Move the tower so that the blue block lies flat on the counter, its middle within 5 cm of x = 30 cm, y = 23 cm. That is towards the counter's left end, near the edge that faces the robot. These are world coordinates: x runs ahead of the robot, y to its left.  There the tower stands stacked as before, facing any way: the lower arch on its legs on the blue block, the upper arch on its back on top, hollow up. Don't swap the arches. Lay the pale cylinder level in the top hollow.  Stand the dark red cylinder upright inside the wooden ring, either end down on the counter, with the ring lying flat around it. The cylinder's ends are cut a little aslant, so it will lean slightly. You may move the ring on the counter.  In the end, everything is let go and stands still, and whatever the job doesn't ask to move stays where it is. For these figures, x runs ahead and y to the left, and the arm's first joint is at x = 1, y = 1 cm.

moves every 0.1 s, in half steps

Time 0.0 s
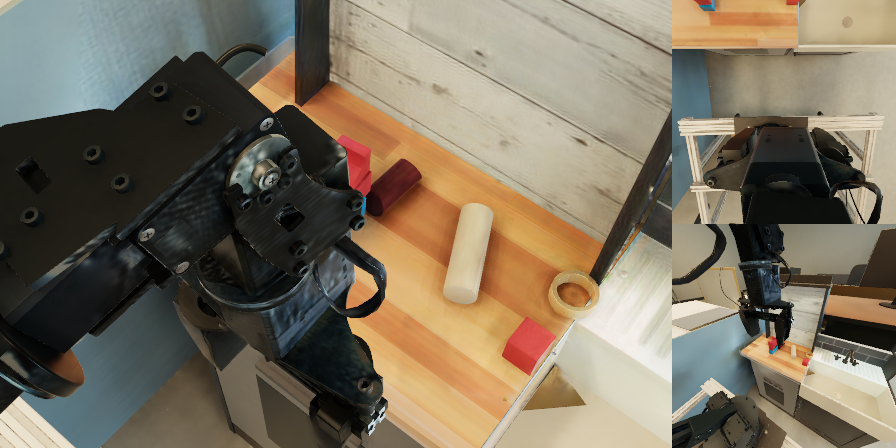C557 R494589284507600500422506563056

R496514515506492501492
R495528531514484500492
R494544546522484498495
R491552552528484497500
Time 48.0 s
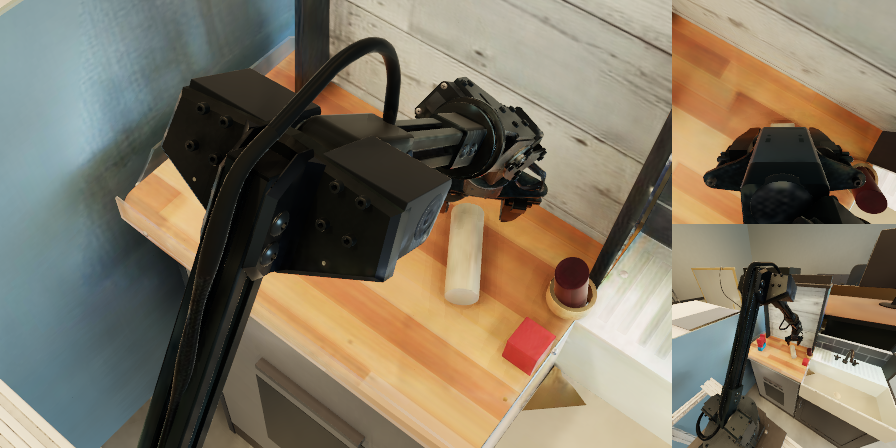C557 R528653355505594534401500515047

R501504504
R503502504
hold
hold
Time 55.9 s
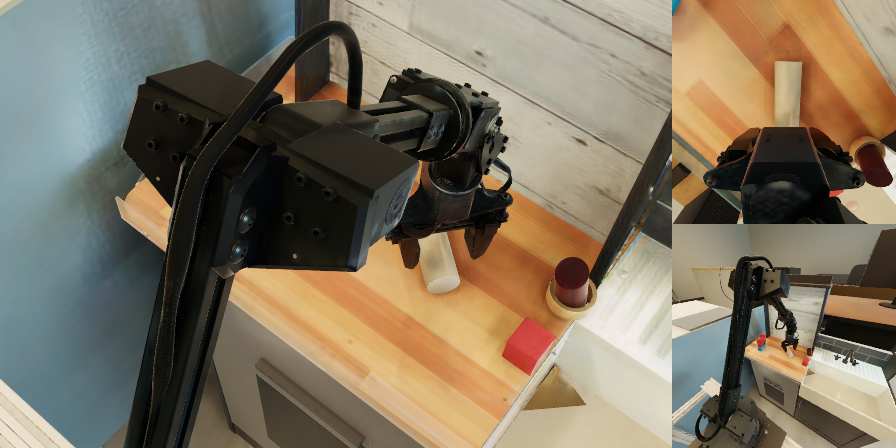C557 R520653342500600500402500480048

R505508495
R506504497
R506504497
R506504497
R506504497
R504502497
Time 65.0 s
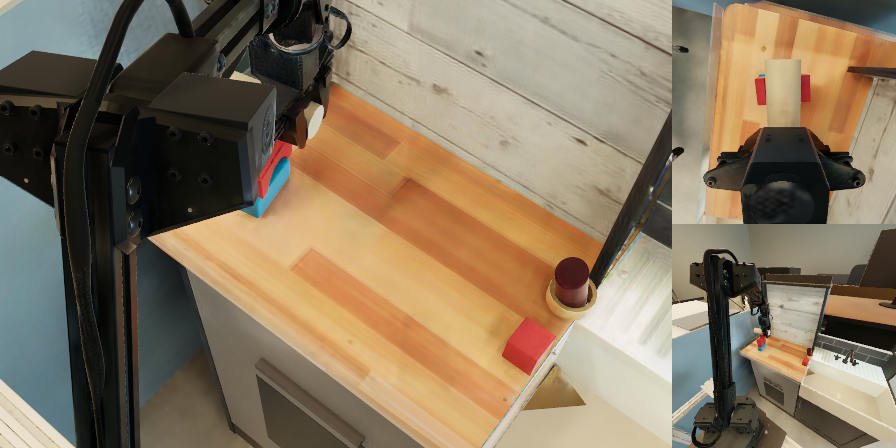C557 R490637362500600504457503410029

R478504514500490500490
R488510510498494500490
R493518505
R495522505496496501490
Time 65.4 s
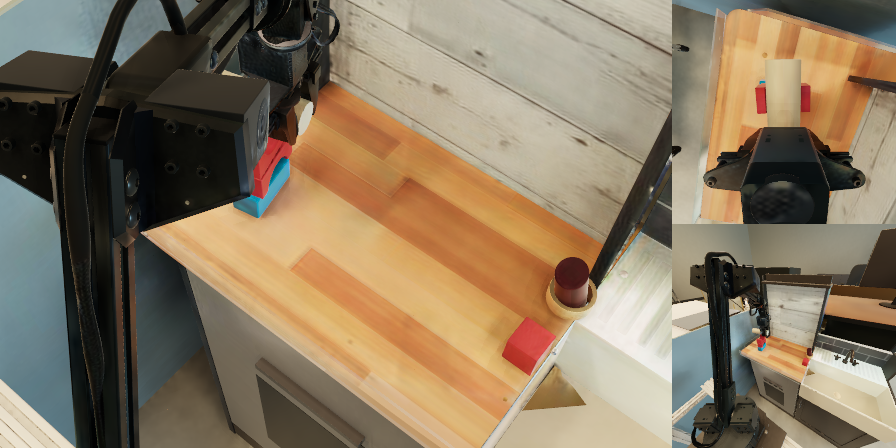C557 R489638363499600503459502409029

R495522505
R495522505496498501490
R495516505
R495512505
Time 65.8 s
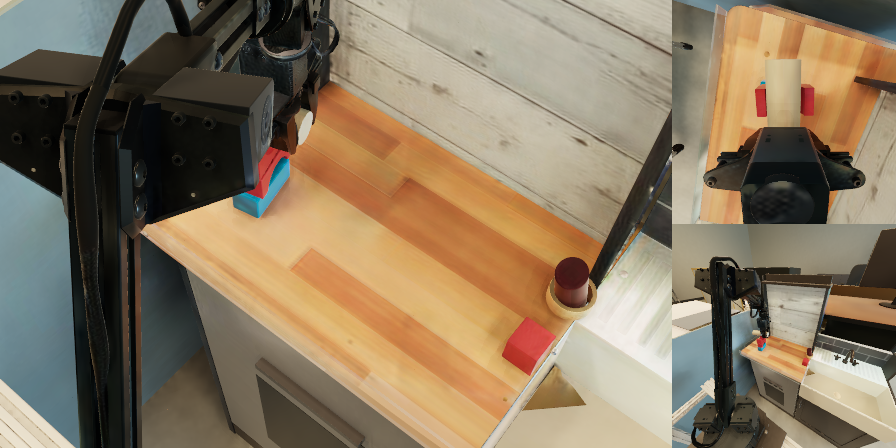C557 R488641363499600500460500409029

R495506507
R495506507
R495506505
R495506505
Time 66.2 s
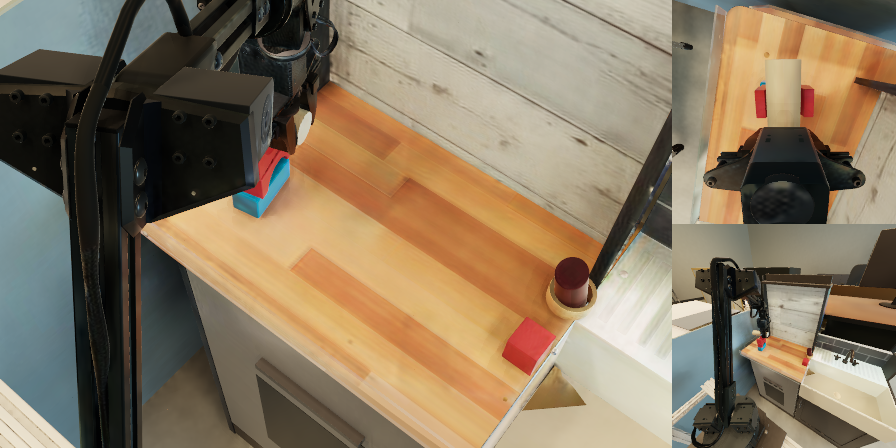C557 R488641363499600500460500408029

R497504505
hold
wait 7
R498512498
R500520498
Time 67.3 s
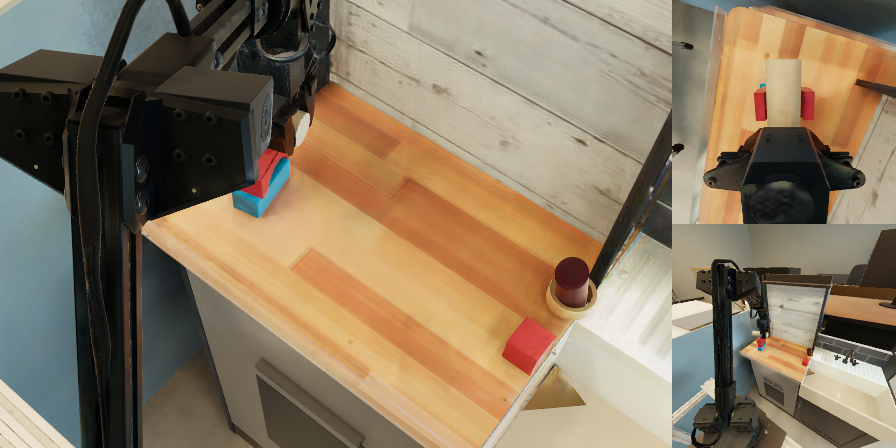C557 R488642364499600500460500408029

R500524498
R499520496
R499518496
R499518496498498498490
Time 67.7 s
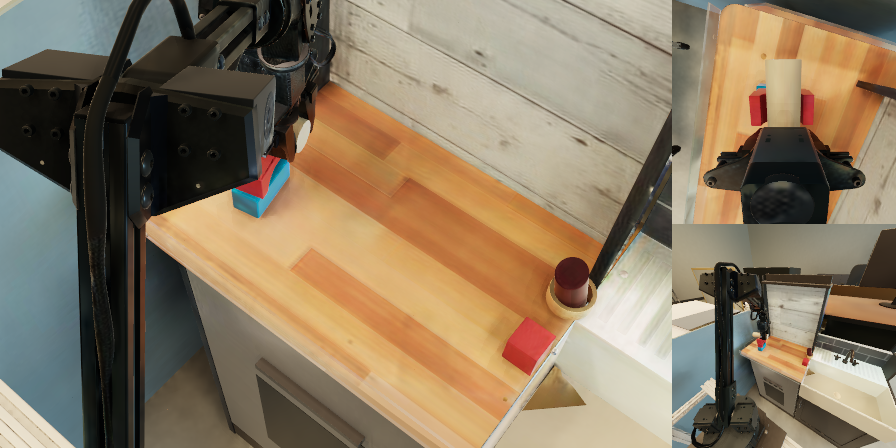C557 R488645364499600501460500408029

R501518496
R501518496
R501516496500498498490
R501510496
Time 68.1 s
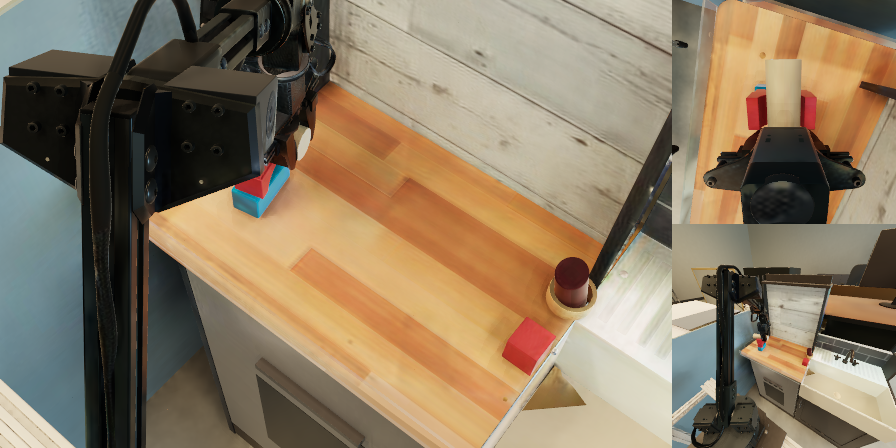C557 R488648364500600501461500408029

R501506496
R501504496
R499504496
R501502496
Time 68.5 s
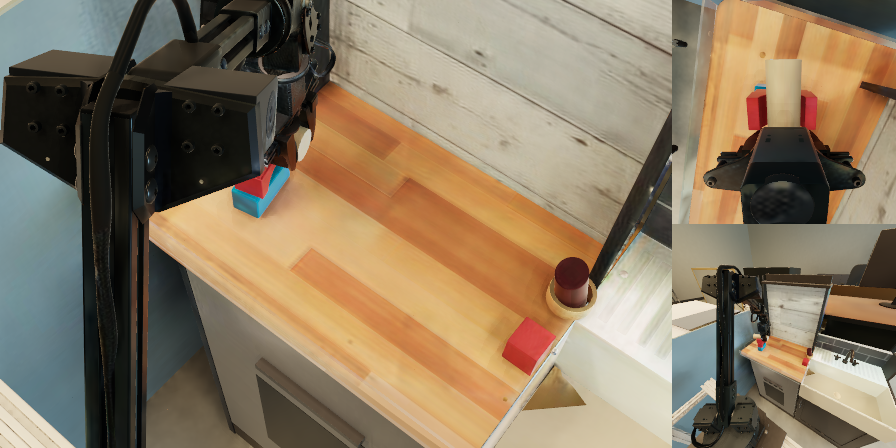C557 R488648364500600501461501408029

hold
hold
hold
hold
R500502498498500498520
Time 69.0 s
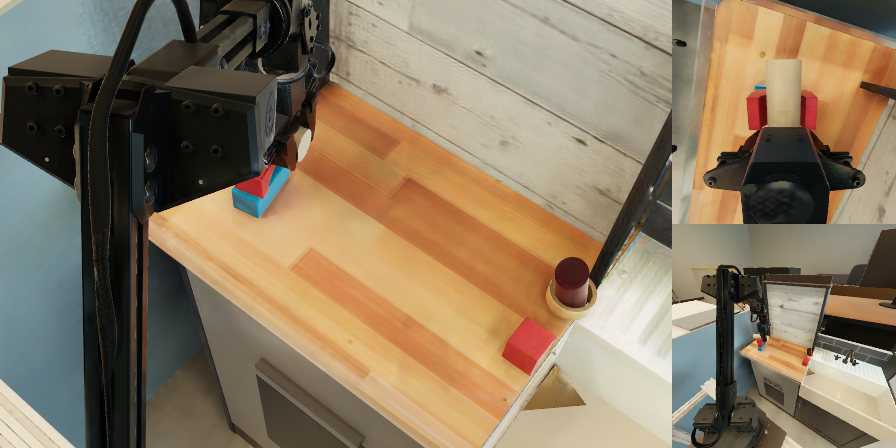C557 R488648364500600501461501408029

R500502500498500498520
R500502498498500500517
hold
hold
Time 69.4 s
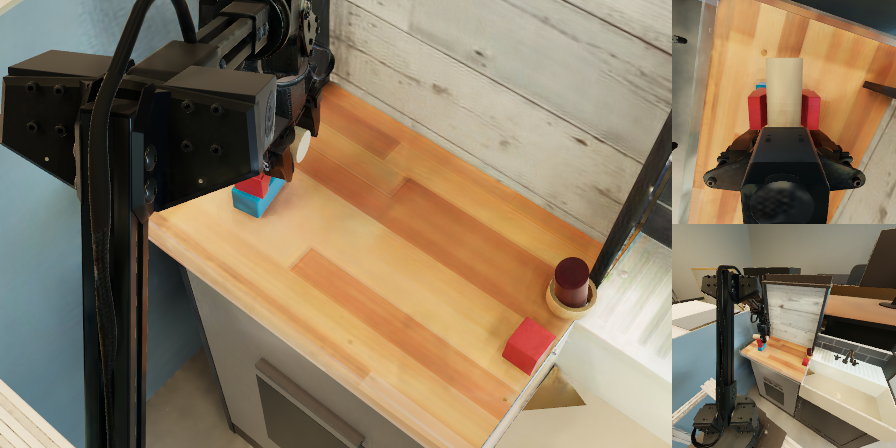C557 R488648364501600500462501407047

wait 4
R501470506508500499500
R500442510516500497500
R507416507510502500500
R515394504502506502500
R514410502
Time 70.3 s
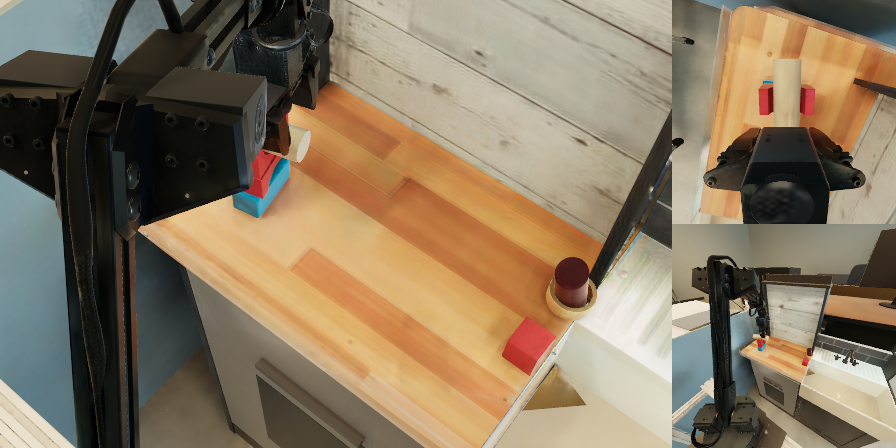C557 R488636364501600500462500407047

R509430505502502500500
R506460501
R505480503
R504490501
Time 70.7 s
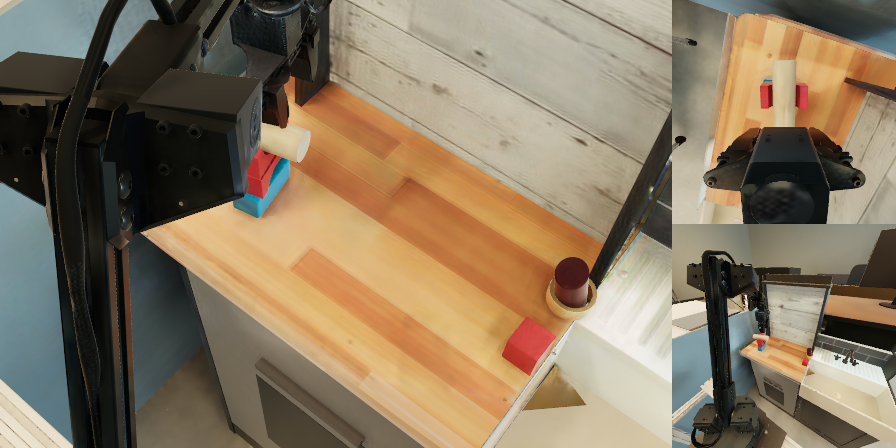C557 R488631364501600500462500407047

R504490501
R504490499
R504490499
R502492502
R504494501
hold
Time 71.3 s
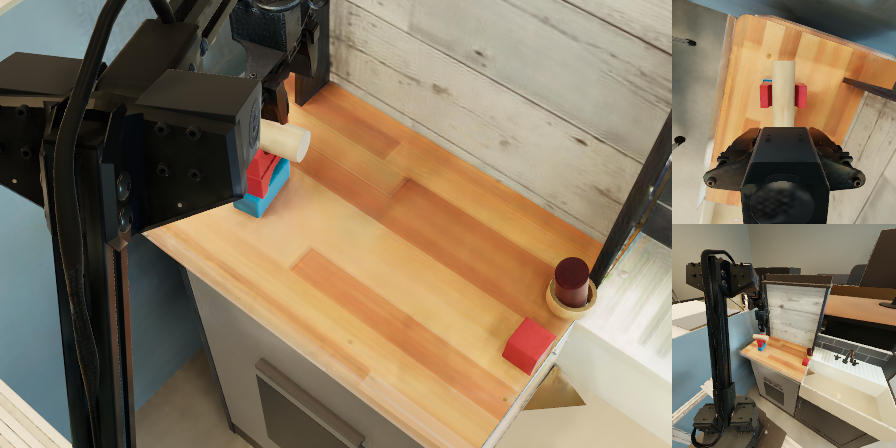C557 R488630364501600500462501407047

hold
hold
hold
hold
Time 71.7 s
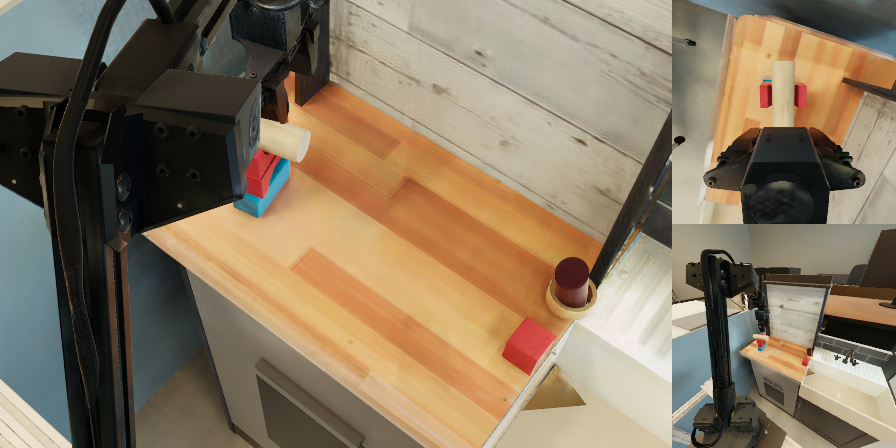C557 R488630364501600500462501407047

hold
hold
hold
hold
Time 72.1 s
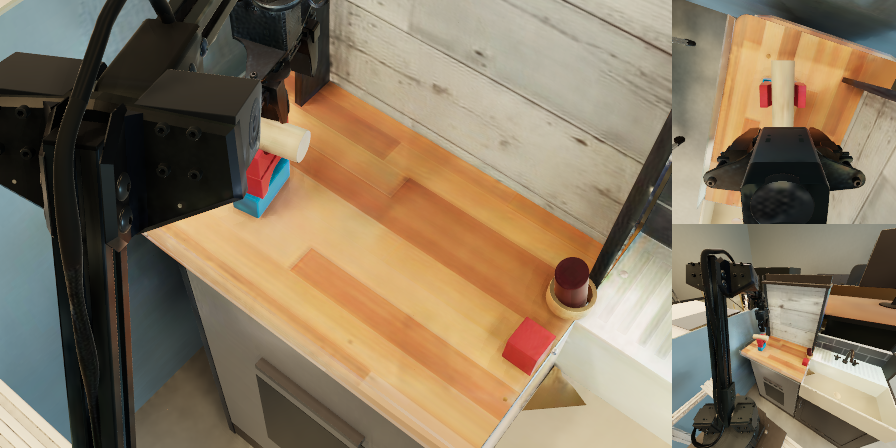C557 R488630364501600501462501407047

hold
hold
hold
hold
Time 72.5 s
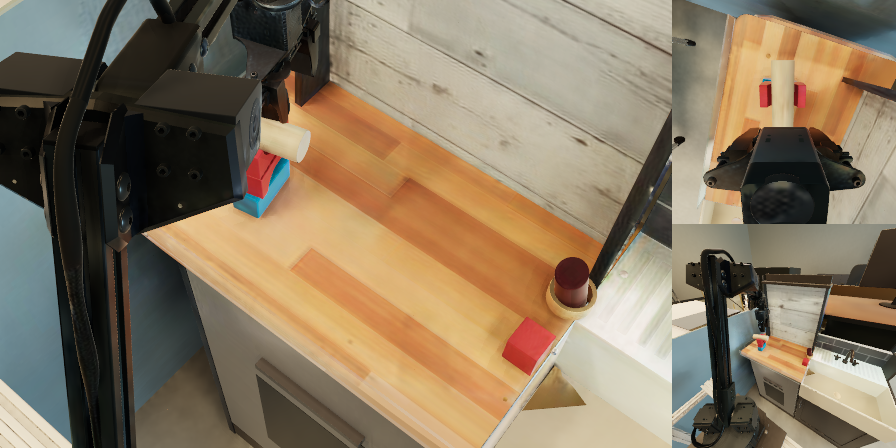C557 R488630364501600501462501407047

done
